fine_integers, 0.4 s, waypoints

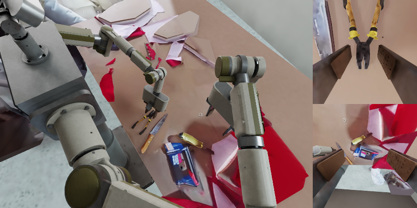R 423 -368 357, -2 0 -100, 0 -100 0, 84. L 317 -51 20, -29 -10 -95, -33 94 0, 50. Camera 78 -486 983, 27 42 -86, 84 -54 0
42334,-36807,35700,31394,6,-262,8400,31723,-5086,2042,4729,-27915,678,5022

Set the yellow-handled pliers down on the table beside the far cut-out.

42334,-36803,35699,31399,-10,-261,8400,31716,-5141,1700,4607,-27934,683,760
